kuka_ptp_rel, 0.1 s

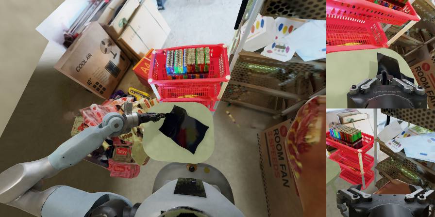R joints -141 33 137 91 47 -33 -80, 297 -574 864, 71 38 -59, 49 -87 3, 104. L joints 142 8 -95 -121 -116 29 -1, 412 136 611, 36 -67 -65, -39 -74 55, 9. Camera 163 -2 1330, 36 20 -91, 7 -98 -19

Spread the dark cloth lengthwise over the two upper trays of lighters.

L: PTP_REL {A1 -0.11, A2 -0.08, A3 -0.10, A4 -0.07, A5 -0.38, A6 0.11, A7 0.00}
L: GRIP(0.0)
